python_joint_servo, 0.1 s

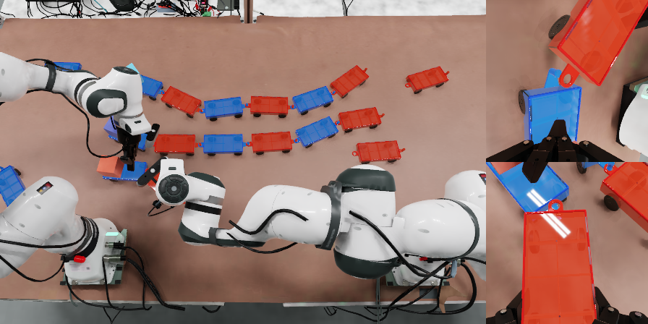R joints 96 59 -23 -73 11 147 31, 163 284 51, 25 27 -93, 74 -67 0, 72. L joints 52 33 -67 -145 31 113 46, 247 431 59, -58 18 -79, -80 0 59, 0. Camera -93 17 1041, 34 1 -94, 0 -100 -1
right.servo_j([1.682, 1.032, -0.394, -1.273, 0.188, 2.565, 0.543])
right.gripper.move(0.072)
left.servo_j([0.910, 0.581, -1.177, -2.534, 0.542, 1.974, 0.808])
left.gripper.move(0.000)

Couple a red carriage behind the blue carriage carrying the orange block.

right.servo_j([1.684, 1.042, -0.398, -1.280, 0.186, 2.584, 0.548])
right.gripper.move(0.032)
left.servo_j([0.882, 0.619, -1.137, -2.528, 0.556, 2.000, 0.803])
